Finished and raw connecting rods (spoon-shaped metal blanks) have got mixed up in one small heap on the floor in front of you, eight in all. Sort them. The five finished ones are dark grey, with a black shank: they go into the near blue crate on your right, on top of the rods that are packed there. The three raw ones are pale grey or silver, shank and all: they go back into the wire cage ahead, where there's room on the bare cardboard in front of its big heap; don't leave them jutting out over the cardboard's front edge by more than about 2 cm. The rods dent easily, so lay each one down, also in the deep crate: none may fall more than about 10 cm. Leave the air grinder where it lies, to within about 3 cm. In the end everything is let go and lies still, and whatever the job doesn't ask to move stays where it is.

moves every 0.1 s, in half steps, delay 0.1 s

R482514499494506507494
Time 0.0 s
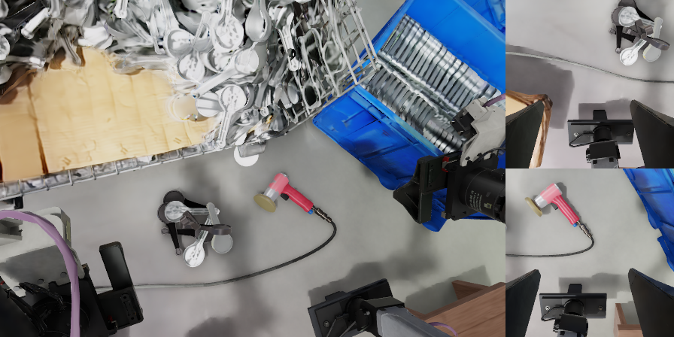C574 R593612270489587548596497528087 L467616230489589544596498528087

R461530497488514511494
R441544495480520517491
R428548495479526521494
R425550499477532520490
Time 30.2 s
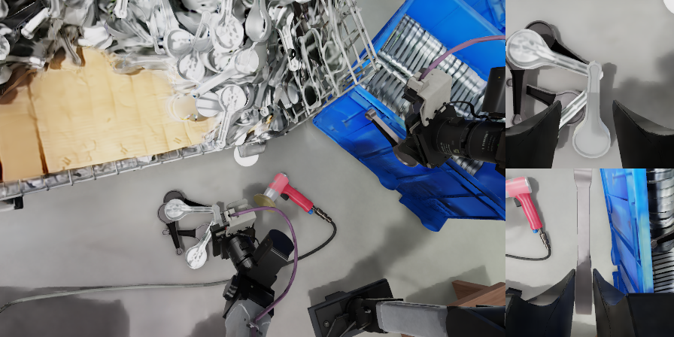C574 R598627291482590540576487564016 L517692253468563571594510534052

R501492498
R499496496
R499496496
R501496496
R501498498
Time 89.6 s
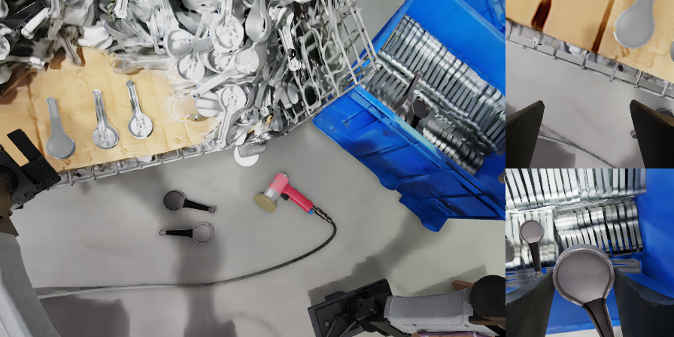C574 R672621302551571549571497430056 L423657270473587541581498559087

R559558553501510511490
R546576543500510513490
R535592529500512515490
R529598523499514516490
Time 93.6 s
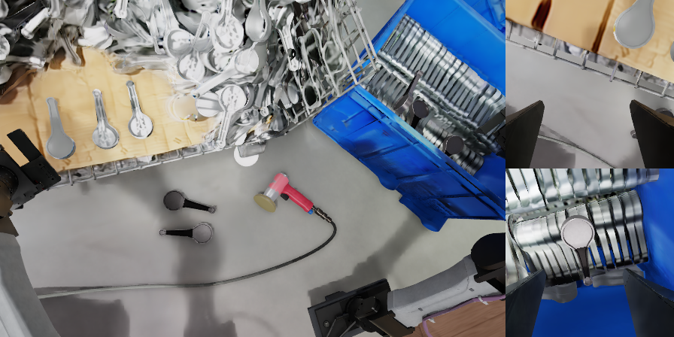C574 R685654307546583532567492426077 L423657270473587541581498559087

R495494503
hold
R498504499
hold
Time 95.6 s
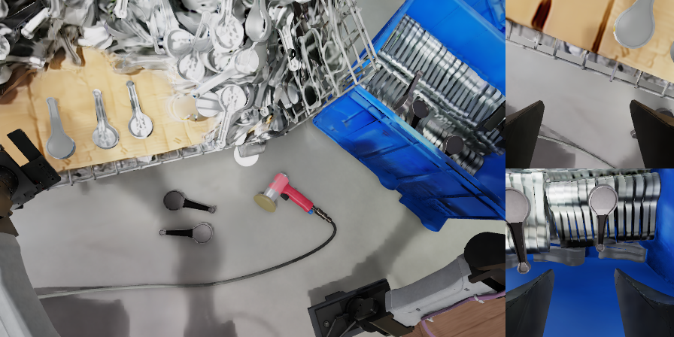C574 R668641306535588533580490441058 L423657270473587541581498559087

R423458506500468500500
R422458504500468500500
R421460499500468500500
R423464498498468501500
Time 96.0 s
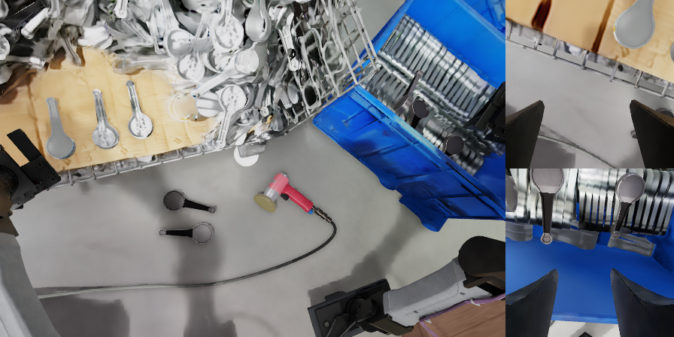C574 R654636306528589536589490455052 L423657270473587541581498559087

R423468494498468501500
R421470493499468502500
R422470489500468500500
R418478480498466501500
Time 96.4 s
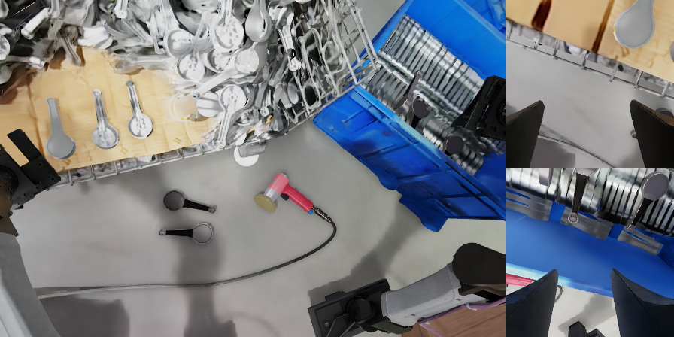C574 R640629305522589540595490471052 L423657270473587541581498559087

R418490473493466502500
R419500470491466503500
R420508468490464505500
R421512464490464505500
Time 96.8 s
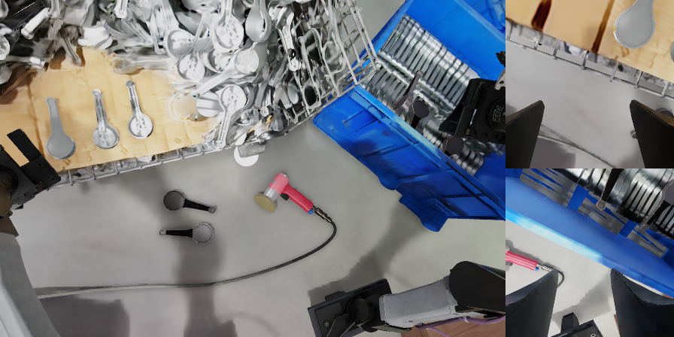C574 R626624301514589543599490488052 L423657270473587541581498559087

R422512462490464505500
R420516459492464506500
R420522459492466506500
R422524462492466506500
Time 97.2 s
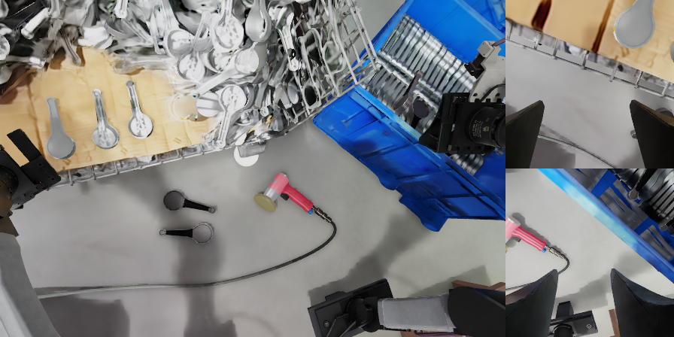C574 R612624294504590542599492507052 L423657270473587541581498559087

R422528468494468505500
R424534469494468505500
R424538467494470507500
R424540469494472507500
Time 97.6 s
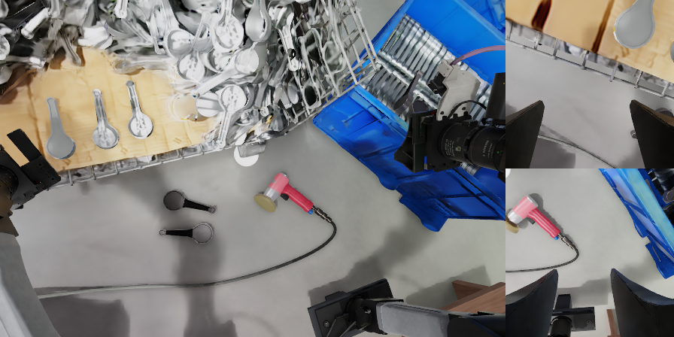C574 R599626287495591541597494525052 L423657270473587541581498559087

R423544471494472505500
R423546471493474504500
R425548471493474504500
R425550473493476504500
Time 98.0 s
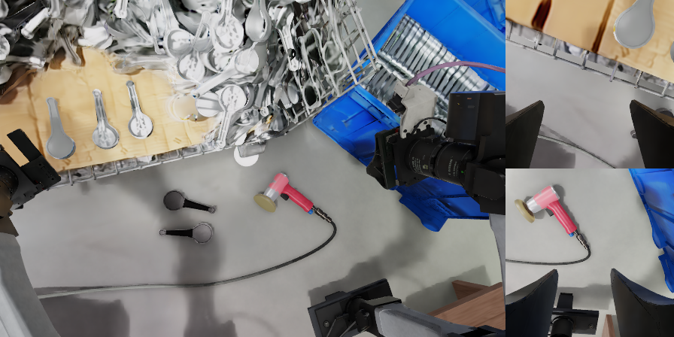C574 R586631282487591539592496540052 L423657270473587541581498559087

R425552473493478504500
R425554471492478506500
R427556472494480507500
R429556472494482507500
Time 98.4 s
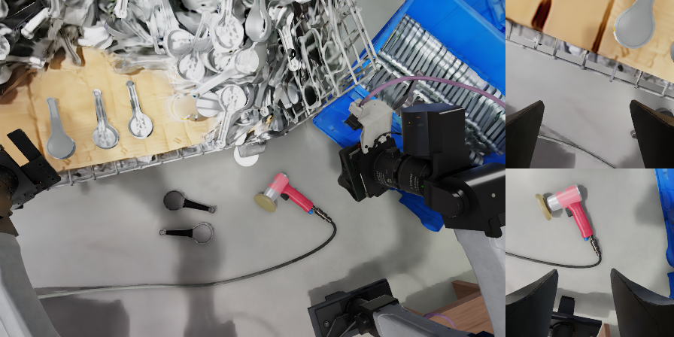C574 R573637277480591536584497554052 L423657270473587541581498559087

R428558474492482506500
R428560474492482506500
R428562474493482504500
R428566474493484504500
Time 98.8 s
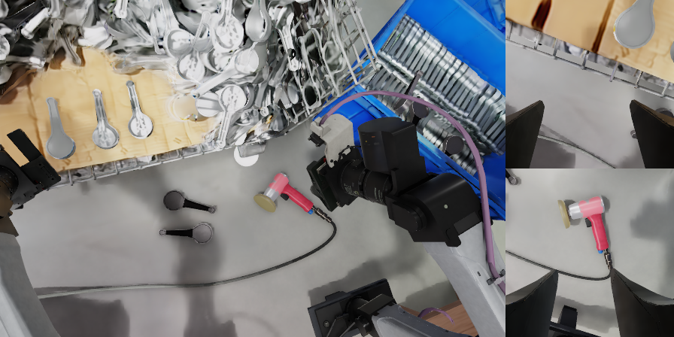C574 R561643274473590534577499564052 L423657270473587541581498559087

R430570477493484504500
R432574477491484503500
R434580478489484501500
R434588478489482501500
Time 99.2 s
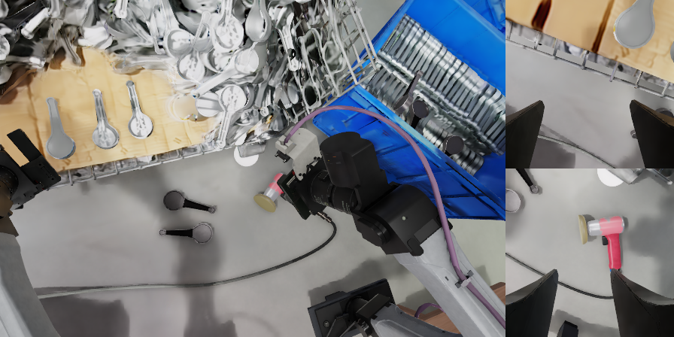C574 R548649271465587534568499573052 L423657270473587541581498559087

R435592479489482501500
R437592479490482499500
R437592479490482499500
R437594479490482499500
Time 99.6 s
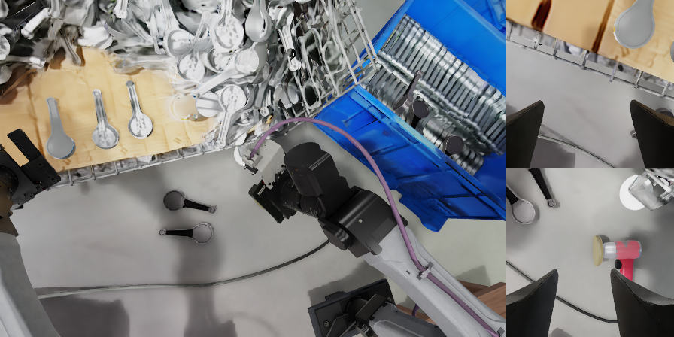C574 R536657269458585532560500580052 L423657270473587541581498559087

R439596480490482497500
R441598480492480498500
R443598481492480498500
R447600482494480498500
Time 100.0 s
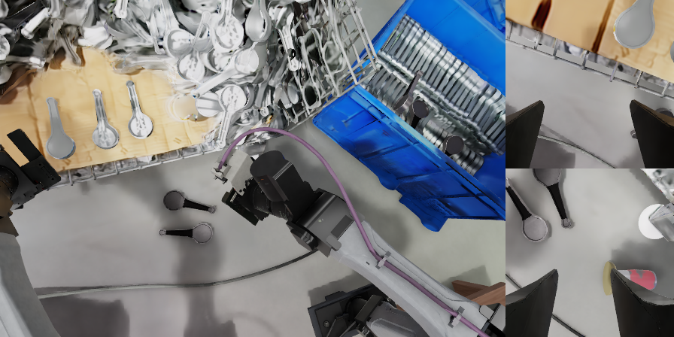C574 R524666268452583529551500586052 L423657270473587541581498559087

R447600482495480496500
R447602480495478496500
R447602482497478497500
R448598486497478497500
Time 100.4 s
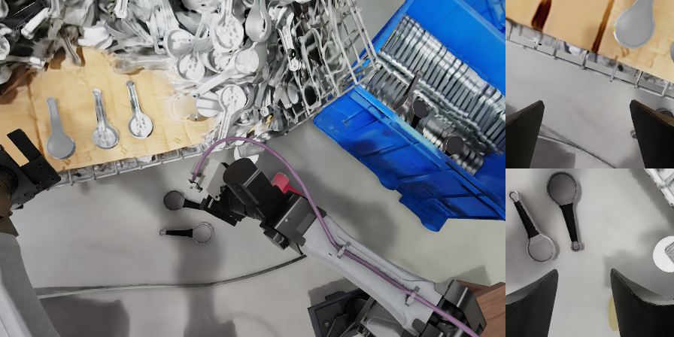C574 R512676267446580526542499591052 L423657270473587541581498559087

R452592488497480497500
R463572491499484498500
R463556497499486502500
R464544502501488502500
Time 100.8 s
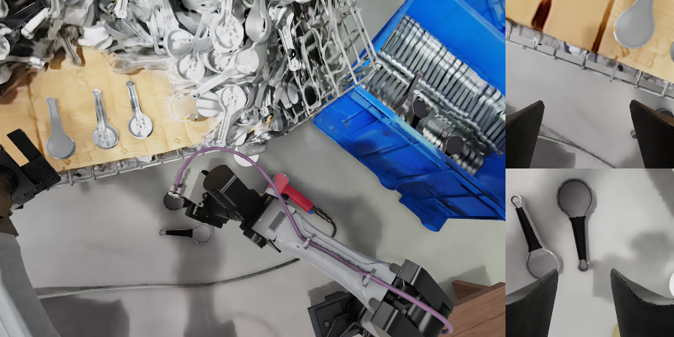C574 R506686265444580521534499594052 L423657270473587541581498559087

R466548500499488502500
R474550496498490499500
R478548498498490499500
R482542499498492499500
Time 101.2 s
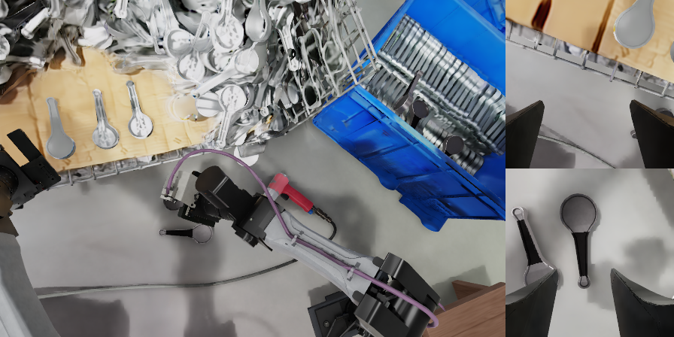C574 R501689265441578520530498595052 L423657270473587541581498559087

R482540499498492499500
R482540499498494499500
R482542499498494499500
R486540498497494497500
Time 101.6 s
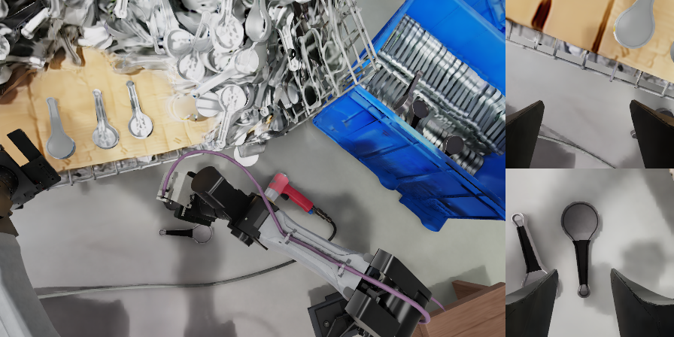C574 R498691266440577520528497596052 L423657270473587541581498559087

R490538497497494497500
R494534498497496497500
R497534497497496497500
R497532497495496496500
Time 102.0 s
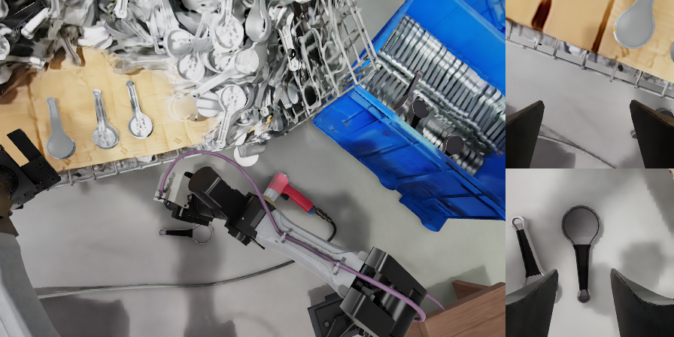C574 R497692266439577520527497596052 L423657270473587541581498559087

R497532497495496496500
R499528496
R501516496
R498504499
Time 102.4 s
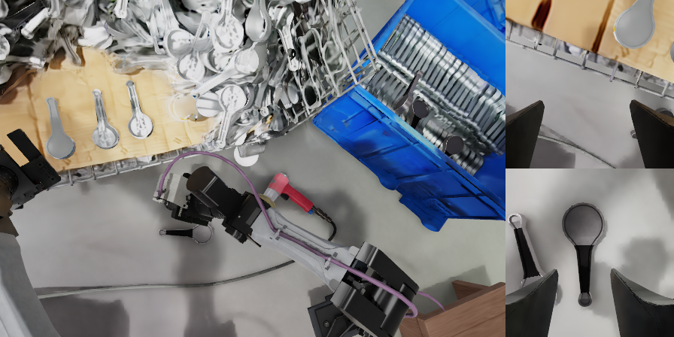C574 R497696265440578517525498597052 L423657270473587541581498559087

hold
hold
hold
hold
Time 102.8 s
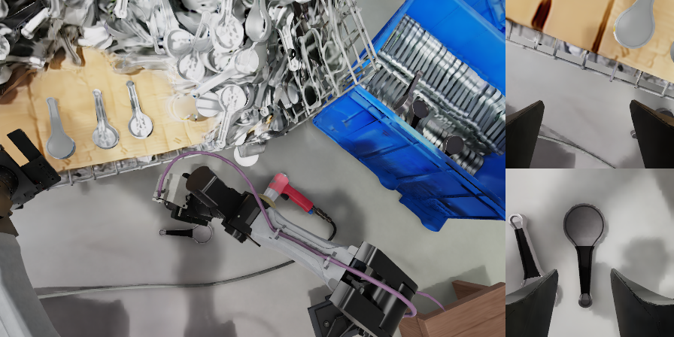C574 R497696265440578517525498597052 L423657270473587541581498559087

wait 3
R498520499
R496542499
R502570494
R507588490
R515572486495502494500
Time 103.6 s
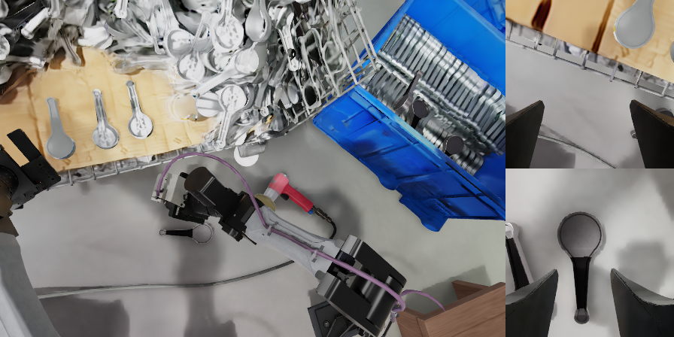C574 R494702267438576518525497597052 L423657270473587541581498559087

R522560484496502493500
R521546485495502494500
R519536485495502494500
R524530484494502492500
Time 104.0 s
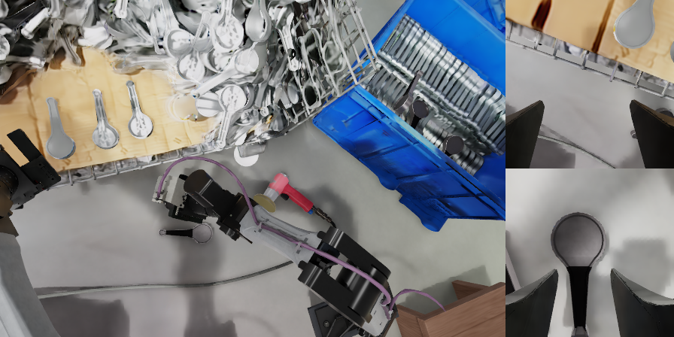C574 R494708267437576518524497597052 L423657270473587541581498559087

R522524484496502493500
R521520485495502494500
R521520485496502493500
R522520484496502493476
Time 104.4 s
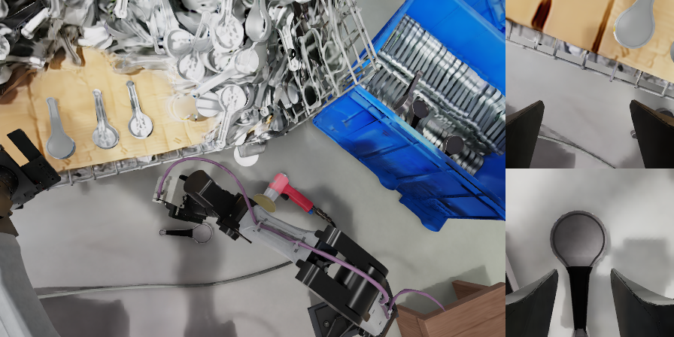C574 R494710266438576518524497597052 L423657270473587541581498559087

R518516489495502494476
R512510493497502495460
R507504498499502498472
R504504499499502498481
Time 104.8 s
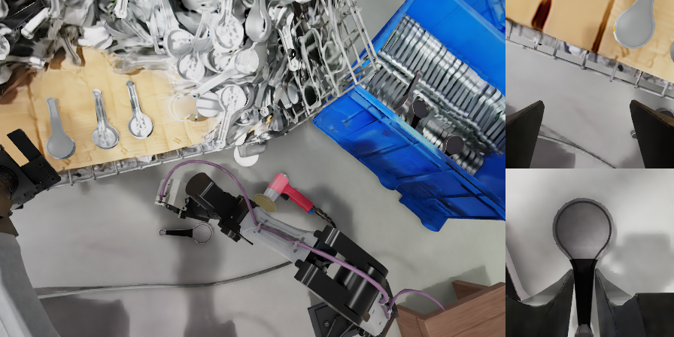C574 R496711265439578517524498597021 L423657270473587541581498559087

R504504499499502498481
R504492499501502498481
R504480499
R507448498
R506412500501502498490
R519372508501504498490
R517334520505506506490
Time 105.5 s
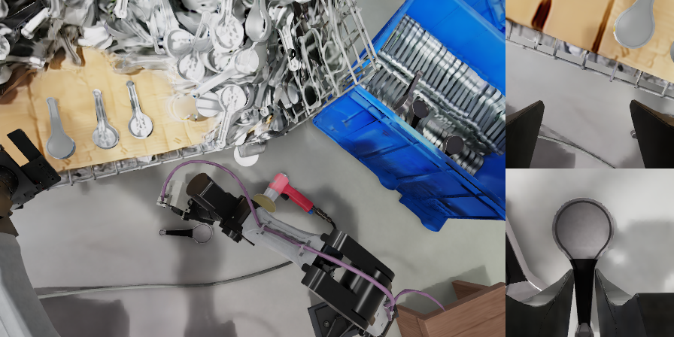C574 R501710262447584513525500597021 L423657270473587541581498559087

R494350534512504516490
R504346543514506517490
R535350542508510507490
R562340546508514502490
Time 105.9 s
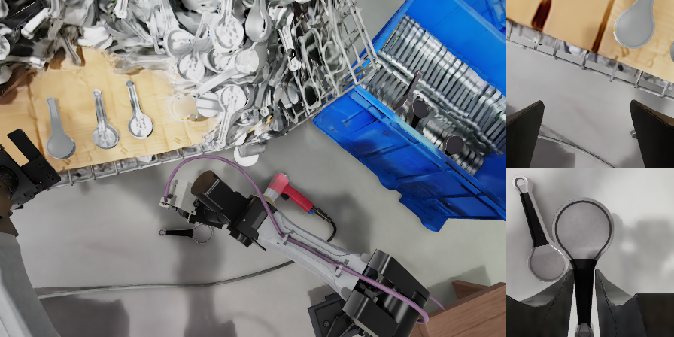C574 R507695260452587511527502596021 L423657270473587541581498559087

R525356556517510513490
R526354558519508514490
R551360547515510507490
R574356545513514504490
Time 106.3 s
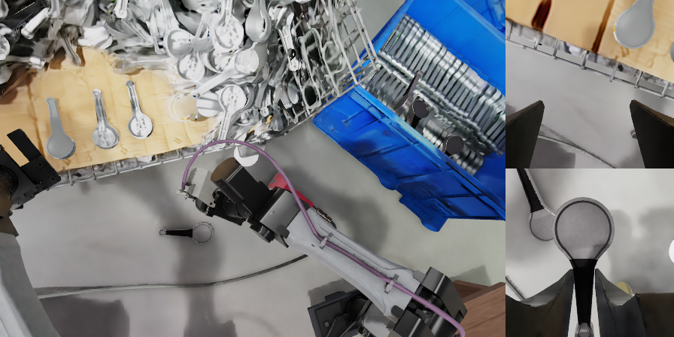C574 R518680262458590512533503594021 L423657270473587541581498559087

R551366553520512510490
R527384550523508513490
R507418538519502512490
R500438529516500511490
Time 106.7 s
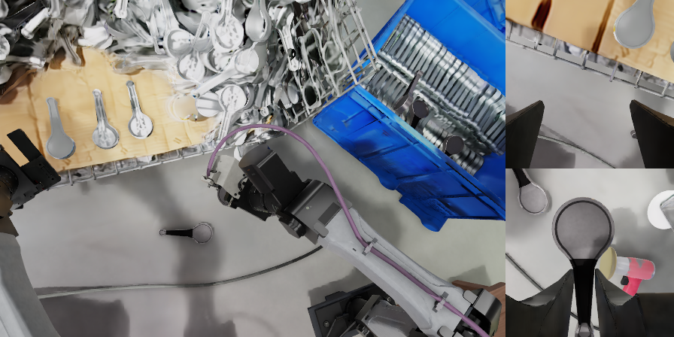C574 R528668265462591516540501592021 L423657270473587541581498559087

R494444527515498513490
R491444529515498513490
R492444527513498512490
R492444527513500512490
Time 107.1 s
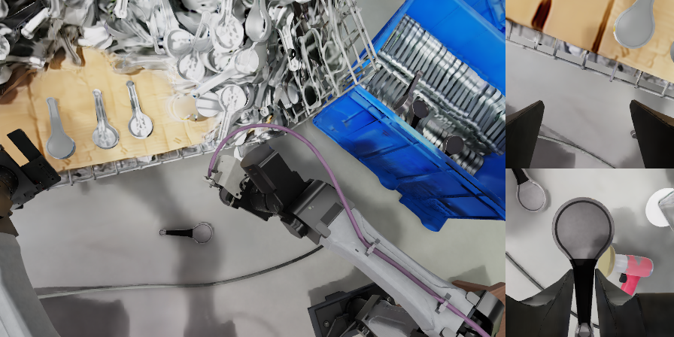C574 R528668265462591517540500592021 L423657270473587541581498559087

R493450523513500512490
R494466513508498509490
R496484505
R496500501
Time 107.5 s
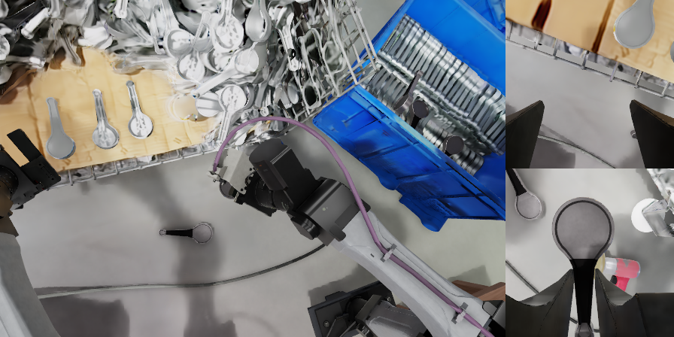C574 R528661269458588522540496592021 L423657270473587541581498559087

R496504499
R497504497
R498504499
R498504499
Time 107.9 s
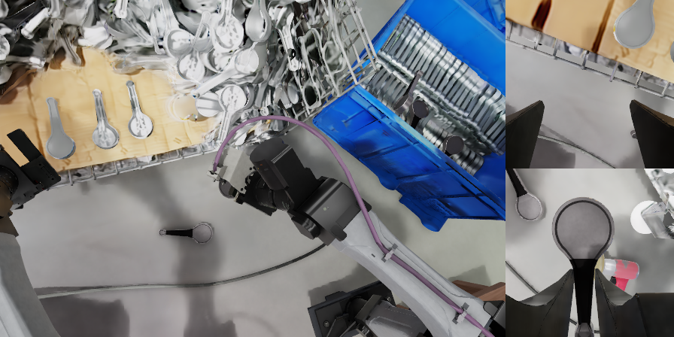C574 R528661269457588522539496592021 L423657270473587541581498559087

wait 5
R516492503499506498490
R532482505499510496490
R562458510498520493490
R584436513498528491490
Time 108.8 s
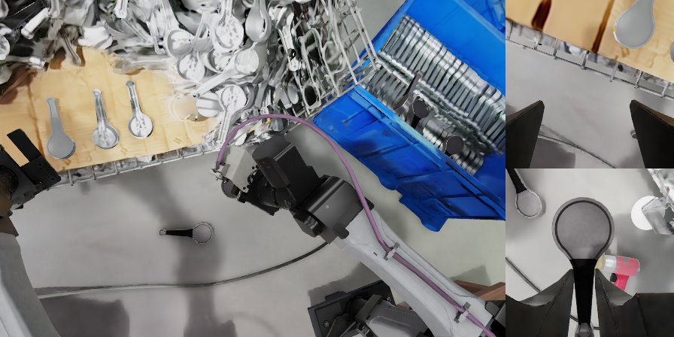C574 R530660269459589520541498591021 L423657270473587541581498559087

R602408522502534492490
R609394526507538492490
R615396528509542492490
R617406527509542490490
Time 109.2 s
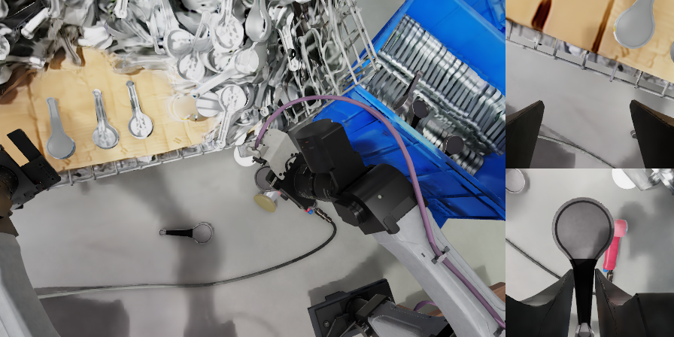C574 R547648272468592523555498583021 L423657270473587541581498559087

R617416527509542490490
R613424526509540490490
R599436524509536492490
R590444521508532494490
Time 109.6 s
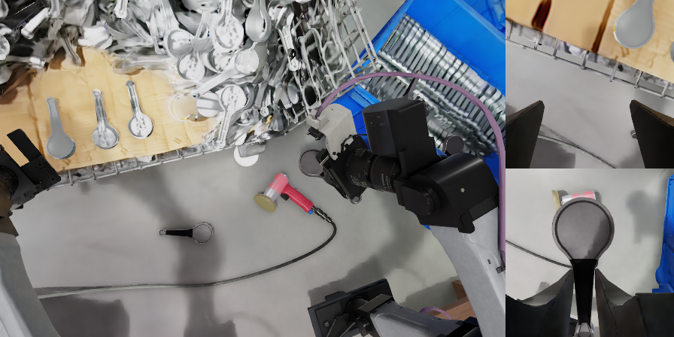C574 R565634277478592532572493570021 L423657270473587541581498559087

R584452519508530494490
R584456519508528494490
R582460518508528494490
R581464522508528494490
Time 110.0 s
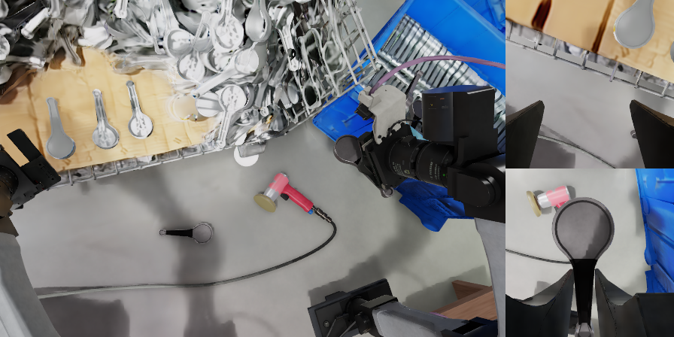C574 R578626281484591539582490557021 L423657270473587541581498559087

R580468526506530493490
R581474530504530493490
R578484538504532495490
R577490544504532495490
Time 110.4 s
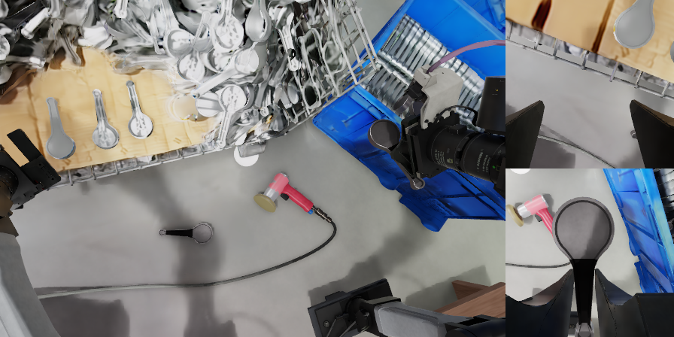C574 R591618287490587548589487543021 L423657270473587541581498559087

R574490545504534495490
R571494550504536495490
R567498554505540497490
R566508559505540497490
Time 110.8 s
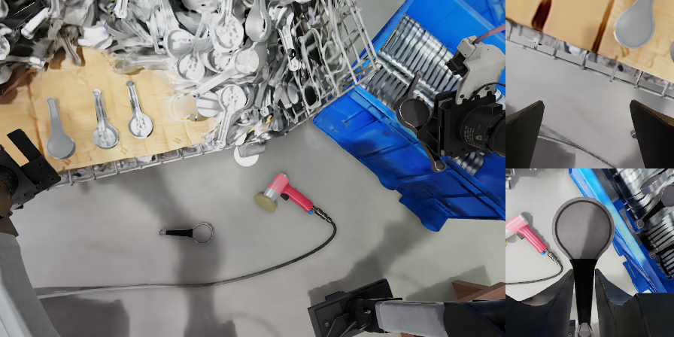C574 R602614296499584554595484528021 L423657270473587541581498559087

R564514565507540498490
R560522572509538498490
R558528572508538500490
R557532567508536500490
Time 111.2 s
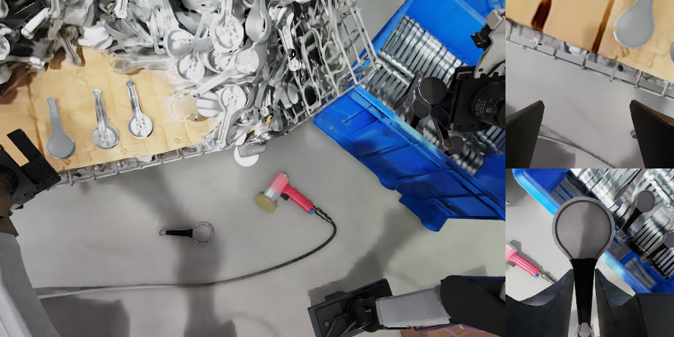C574 R611615307508581559598483510020 L423657270473587541581498559087

R557538567508536500490
R556542565508534502490
R554546564508534502490
R550554563505532504490
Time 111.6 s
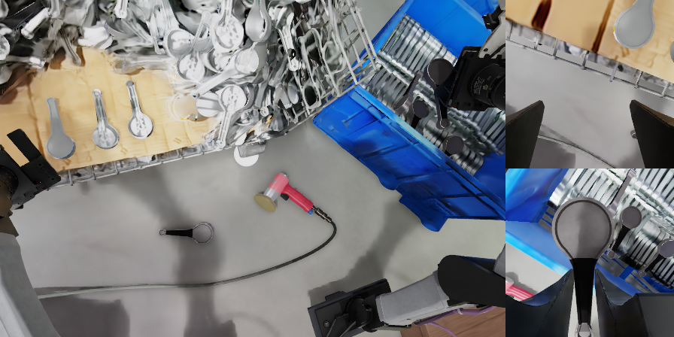C574 R619619320516576563599484494020 L423657270473587541581498559087

R546560562505532506490
R542564561505532506490
R537570557502532507490
R533576552502532509490
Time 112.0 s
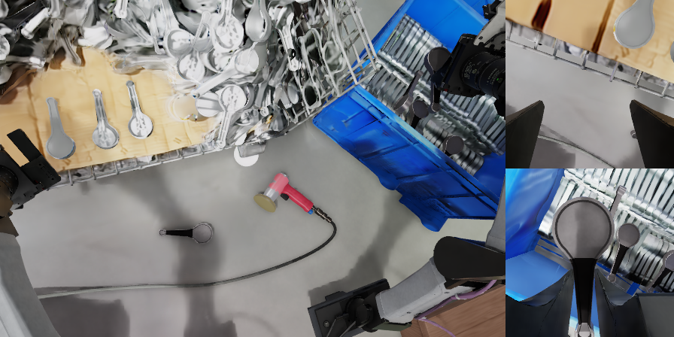C574 R625627331521574564598488482020 L423657270473587541581498559087

R530578553502532509490
R526584545500530508490
R521592542498530508490
R518594539498530508490
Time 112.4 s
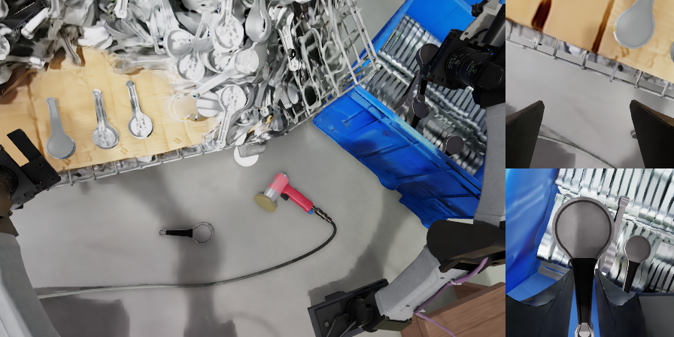C574 R628637340525573564595493470020 L423657270473587541581498559087

R514602529493528508490
R512612524491526508490
R509616519492524506490
R507622511490520505490
